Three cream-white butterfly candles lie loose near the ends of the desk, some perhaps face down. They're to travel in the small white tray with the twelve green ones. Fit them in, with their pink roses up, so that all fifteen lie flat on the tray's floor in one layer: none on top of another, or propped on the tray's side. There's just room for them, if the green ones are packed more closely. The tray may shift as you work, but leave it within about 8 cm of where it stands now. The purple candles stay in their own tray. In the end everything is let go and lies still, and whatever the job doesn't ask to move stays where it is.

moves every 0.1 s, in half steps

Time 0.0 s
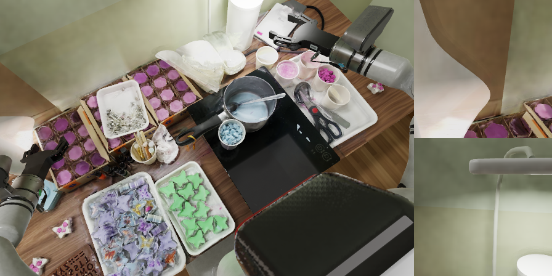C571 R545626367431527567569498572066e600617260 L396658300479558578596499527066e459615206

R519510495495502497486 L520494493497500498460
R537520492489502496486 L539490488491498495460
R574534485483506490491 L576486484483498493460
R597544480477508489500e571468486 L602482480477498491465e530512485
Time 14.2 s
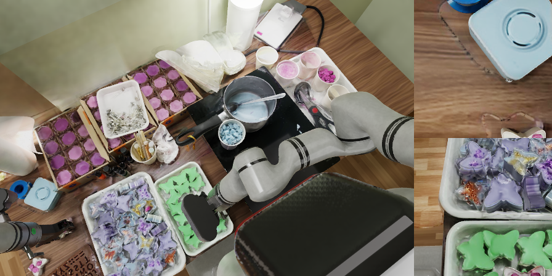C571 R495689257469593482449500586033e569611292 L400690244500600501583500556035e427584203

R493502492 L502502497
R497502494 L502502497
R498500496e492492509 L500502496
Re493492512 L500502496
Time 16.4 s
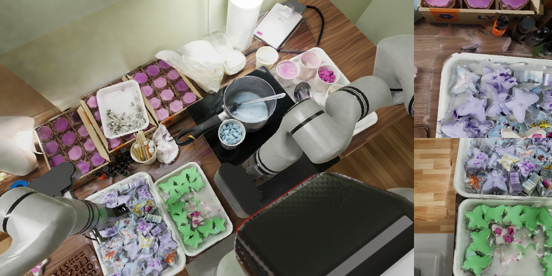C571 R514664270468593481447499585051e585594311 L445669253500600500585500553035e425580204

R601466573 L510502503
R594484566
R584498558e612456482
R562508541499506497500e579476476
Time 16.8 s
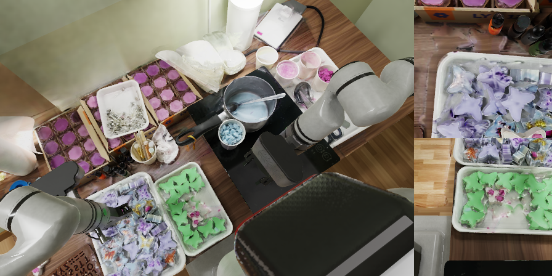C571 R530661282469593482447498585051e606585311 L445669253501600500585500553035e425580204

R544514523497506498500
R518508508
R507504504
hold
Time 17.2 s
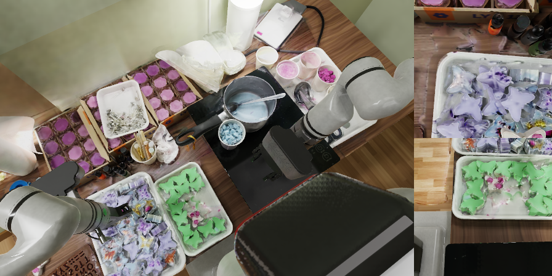C571 R534663284469593482448499586051e612583309 L445669253500600500585500553035e425580204

hold
hold
L516492505502502501490
L533482507502506501490
L569482517500512500490
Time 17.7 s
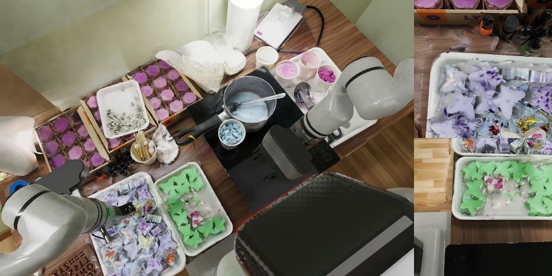C571 R534663284469593482449500586051e612583309 L449667254499600500586501551035e426581207

L592486521498514499490
L616500531501520498490
L623514532501520498490
L630530531499522497490
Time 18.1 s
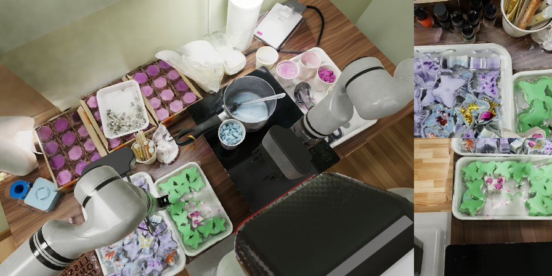C571 R534663284469593482449500586051e612583309 L471668259499600500591501541035e433587222

L624540530501522498490e580558577
L617550526501520498490e584558558
L611558523499518497490
L579558516499516497490
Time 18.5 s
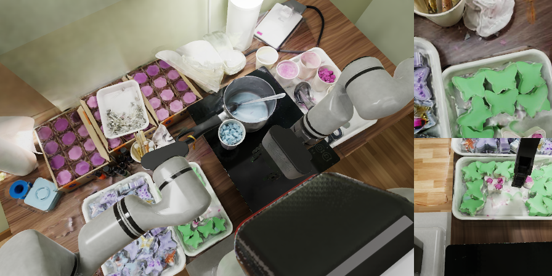C571 R534663284469593482449500586051e612583309 L491678264499600500596501529035e447596234

L551554509501512498490
L520544502
L513534498
L504528498
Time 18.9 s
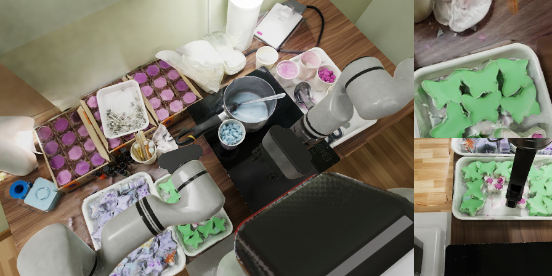C571 R534663284469593482449500586051e612583309 L495687265499600500597501525034e452599234

L504524498
L493514492499476497490
L481506485499452497490e486508476
L472502481498444499490e485508470
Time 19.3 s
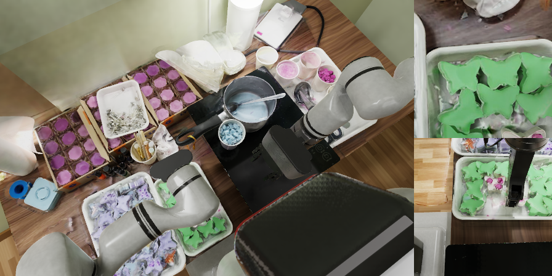C571 R534663284469593482449500586051e612583309 L493689264500600500589500546034e451601231

L471502483499444502490
L479502488500458500490
L487504490500474500490
L492502493500486500490
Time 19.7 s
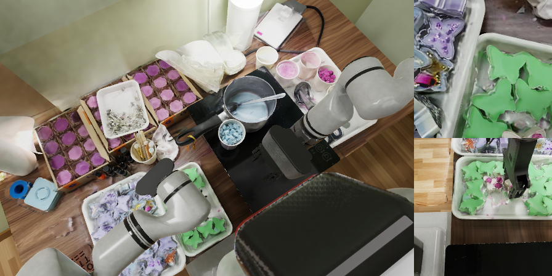C571 R534663284469593482449500586051e612583309 L489689262500600501574500567034e449603226

L496502495
hold
hold
hold
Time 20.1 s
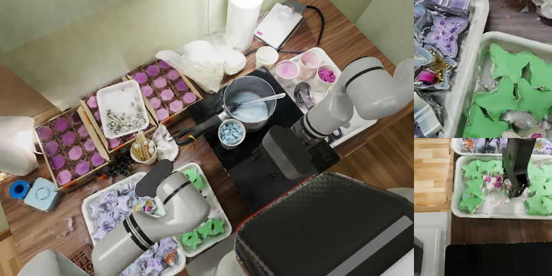C571 R534663284469593482449500586051e612583309 L489689261500600500574500568034e449603226

L498500499498500499514
L498500499500500500507
L498500499500500500505
hold
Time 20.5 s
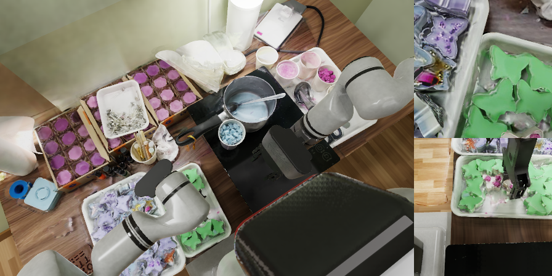C571 R534663284469593482449500586051e612583309 L489689262500600501573499568041e449603226

L499482497
L501464498
L482442494500510500511
L468428488500520500511
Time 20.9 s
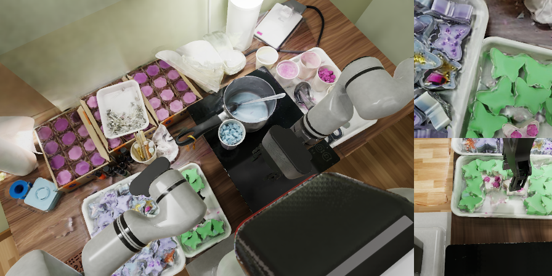C571 R534663284469593482449500586051e612583309 L487681260501600500577500564047e445600225

L427434474501526503507
L404444463502530501500
L384460453500526500500
L381470450500526500500
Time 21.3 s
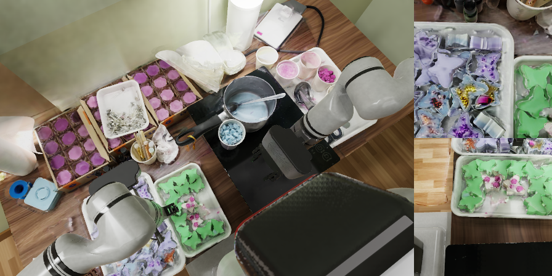C571 R534663284469593482449500586051e612583309 L468670253501600500589499545051e432589214

L381480447499526502500
L381484447499526502500
L381490447502526501500e477444392
L381492447502524501500e489448399
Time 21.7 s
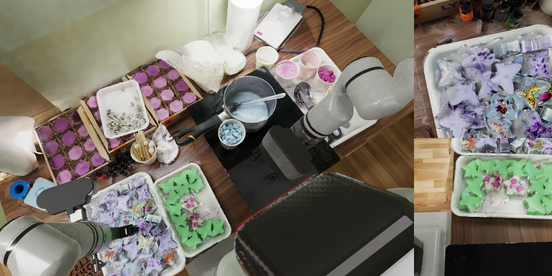C571 R534663284469593482449500586051e612583309 L444668242500600500597500523051e424576195

L384498442498524499500
L383498446500526500500
L384500449502524501500
L384502449500524500500
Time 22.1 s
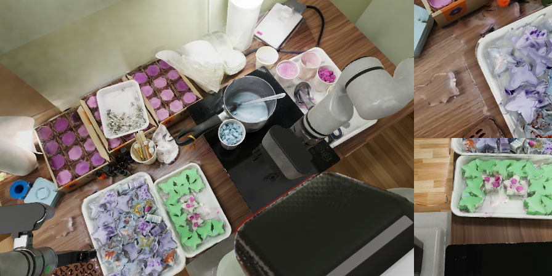C571 R534663284469593482449500586051e612583309 L420668231500600499600500502051e424568182

L386506450500524500500
L388508454503526499500e506506485
L390514455503526499500e504520498
L395520453501526498500
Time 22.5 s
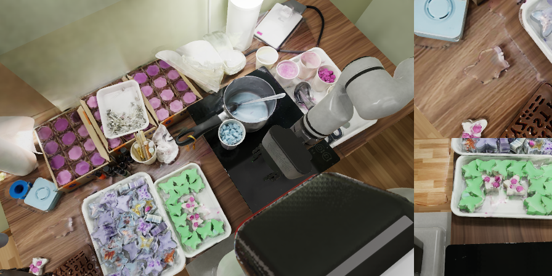C571 R534663284469593482449500586051e612583309 L396670220499600499598500480051e424568180

L408524463501524498500
L418522478503520499500
L444520488503516499500
L464516498503510499500
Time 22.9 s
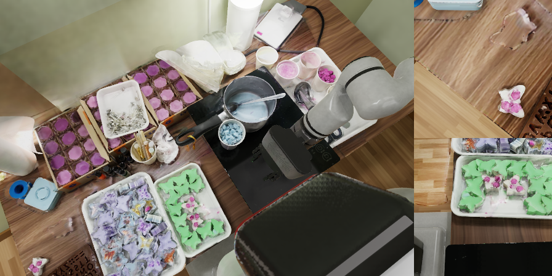C571 R534663284469593482449500586051e612583309 L380674212499600499594500467051e423572187

L484508507503506499500
L497502512
L502502513
L499502509
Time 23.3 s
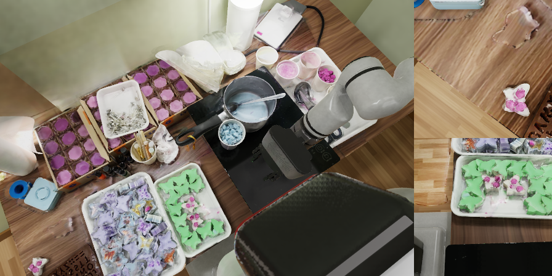C571 R534663284469593482449500586051e612583309 L379674212500600499594500466051e423573190

L500502507
L500500507
L500500507
hold
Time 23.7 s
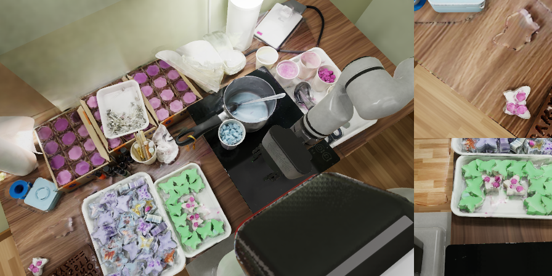C571 R534663284469593482449500586051e612583309 L379674213500600500594500465051e423574190

hold
L507512516
L515524530
L527544548
L533556559
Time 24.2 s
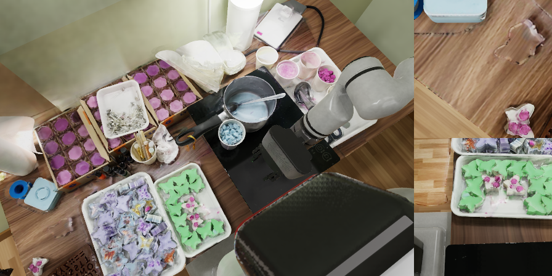C571 R534663284469593482449500586051e612583309 L382681220499600500594501466051e424577193

L526558543501504498500
L512552519
L503540502
L504530505
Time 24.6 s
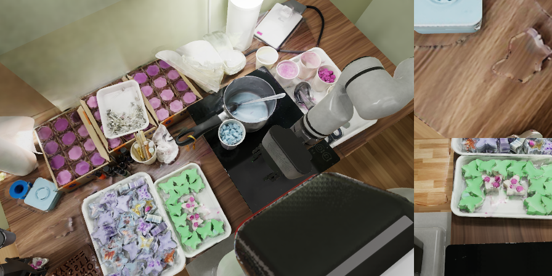C571 R534663284469593482449500586051e612583309 L385690223500600500594500465051e426583200

L502514504500502500466
L502504504500500500467
L500500504500500500477
L500500500500500500488
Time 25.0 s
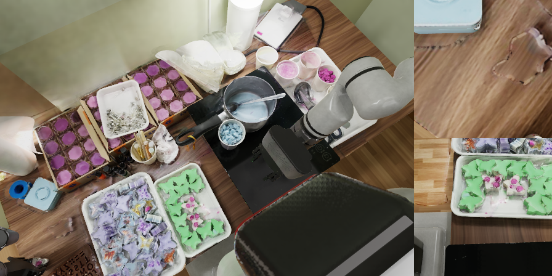C571 R534663284469593482449500586051e612583309 L385691224500600500593500464031e426584201

L502500501500500500488
L500500500500500500488
L498500496
hold
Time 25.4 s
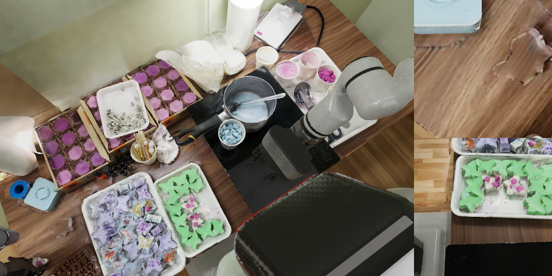C571 R534663284469593482449500586051e612583309 L385691223500600500593500464031e426583201

hold
hold
L500480500
L500462500
L511450502498506499490
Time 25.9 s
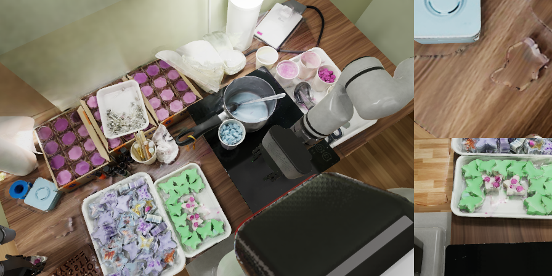C571 R534663284469593482449500586051e612583309 L386686225501600501593500464031e425581197

L525450505498512499490
L561446515499520497490
L587442509499522497490
L607442511499526497490
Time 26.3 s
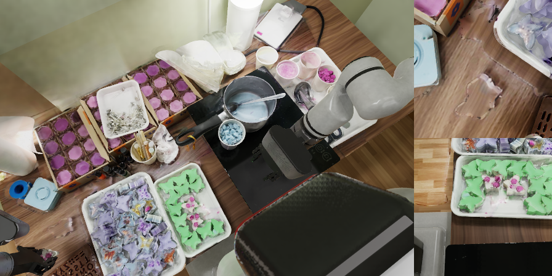C571 R534663284469593482449500586051e612583309 L401675230503600502587498451031e424573187

L606442508499528497490
L611446516499528497490
L610450518498526499490e499486490
L613454524500528500490e499498506
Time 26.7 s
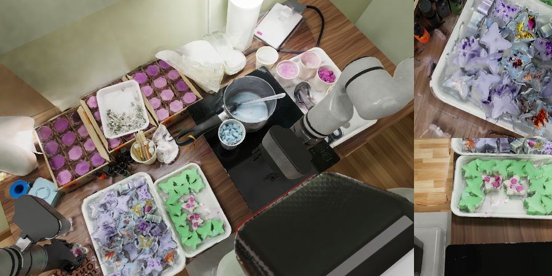C571 R534663284469593482449500586051e612583309 L425665234505600500577496436030e423568184

L617458529503530499490
L620466537502530501490
L620474540501530503490
L623494546503532502490
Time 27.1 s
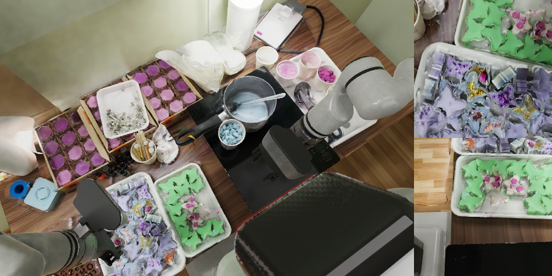C571 R534663284469593482449500586051e612583309 L450659241505600500563497422030e423571194

L623510551503532502490
L619540550501532503490
L612560551502532504490
L596574542502528504490e564584585
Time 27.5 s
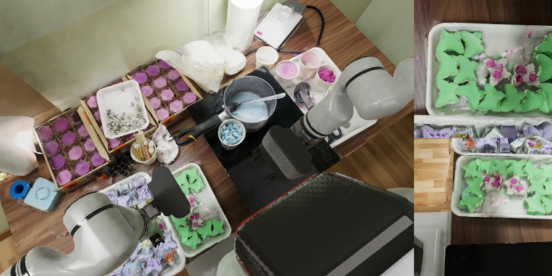C571 R534663284469593482449500586051e612583309 L471668250501600500546499411030e429584216

L581578535501526503490e565576563
L559562522499520502490
L542542515500514500490
L519522507500506500490
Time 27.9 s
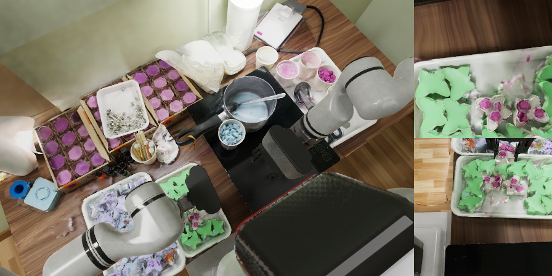C571 R534663284469593482449500586051e612583309 L481679254500600500535500407030e438593224

L508508502
hold
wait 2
L519500507
L540502514
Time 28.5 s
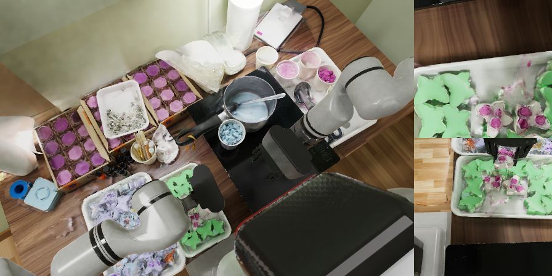C571 R534663284469593482449500586051e612583309 L484680255500600500536500407030e441595226

L573500526
L592496533
L580514526
L555536516
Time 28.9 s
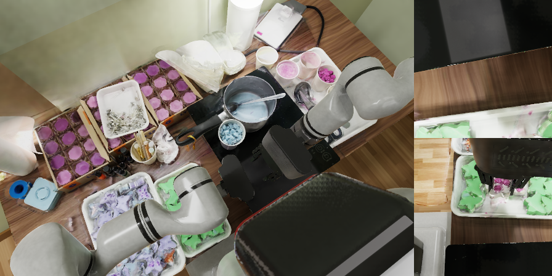C571 R534663284469593482449500586051e612583309 L498682260500600500535500406030e451598235

L522542506
L512534503
L501530498
L501526498
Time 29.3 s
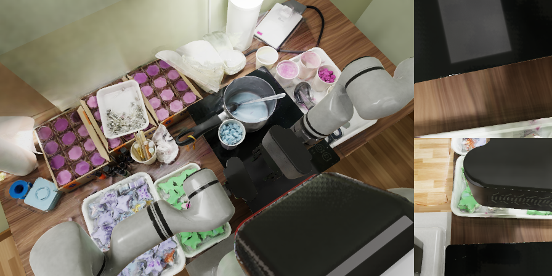C571 R534663284469593482449500586051e612583309 L500689261500600500535500406030e454601235

L501514498e498496503
L501504498e497492505
hold
hold
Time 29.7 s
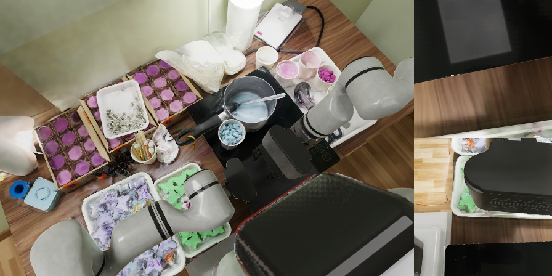C571 R534663284469593482449500586051e612583309 L500690261500600500535500406030e454600235

hold
hold
L500500500500500500514
L500500500500500500507
hold
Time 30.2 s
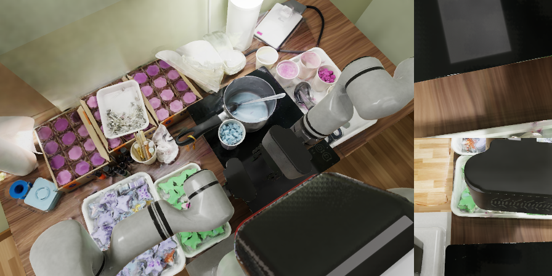C571 R534663284469593482449500586051e612583309 L500690261500600500535500406038e454600236

L500498500
L500480500
L500462500e486476517
L480440491509500489515e438466480
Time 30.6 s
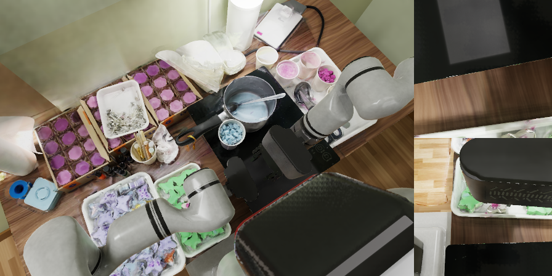C571 R534663284469593482449500586051e612583309 L501684260502600501534500406039e450597234

L459426483515500479515
L416430465518496473510
L395436453521496468500
L387446444517492471500
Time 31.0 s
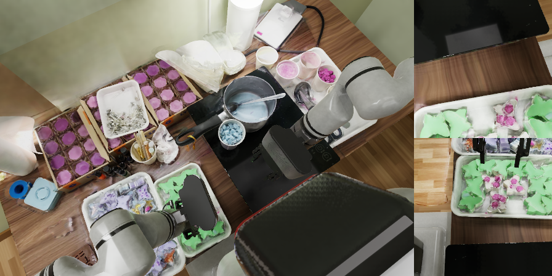C571 R534663284469593482449500586051e612583309 L488670254525596515532506406051e429585209

L394452448515490474500
L424464460510492483500
L443476471504490489500e503444416
L478486487502496492500e505480459
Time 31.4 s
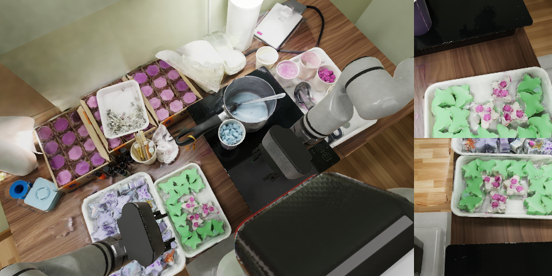C571 R534663284469593482449500586051e612583309 L475663247536591522535509407051e423570184

L491498492
hold
hold
hold
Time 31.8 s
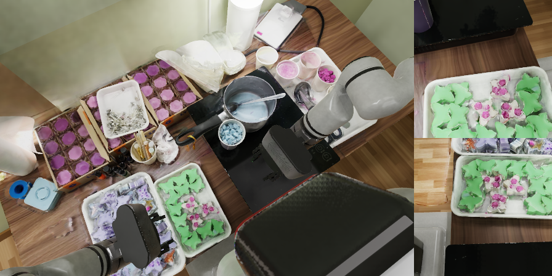C571 R534663284469593482449500586051e612583309 L475663247536590522536508407051e424569183

hold
hold
hold
hold
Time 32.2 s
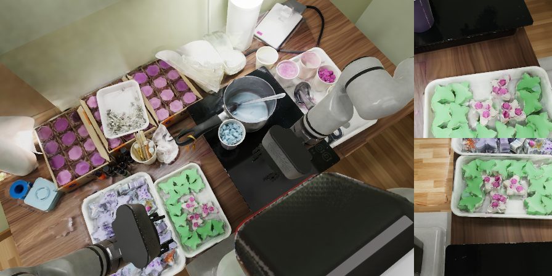C571 R534663284469593482449500586051e612583309 L475663247536590522537508407051e424569183

hold
hold
hold
hold
